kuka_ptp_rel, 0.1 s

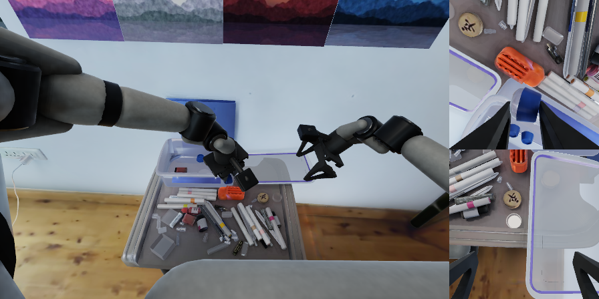R joints -11 56 -14 -117 -2 20 -77, 486 -173 143, 0 55 -83, 100 0 0, 89. L joints -74 33 -93 -94 -16 1 -51, 456 47 128, 8 -9 -99, -54 83 -12, 27. Torso joints 351. Base. Camera 63 60 629, 71 0 -71, 1 -100 1

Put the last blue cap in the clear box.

L: PTP_REL {A1 1.26, A2 0.55, A3 2.40, A4 0.01, A5 4.50, A6 5.39, A7 0.00}
L: GRIP(0.0)
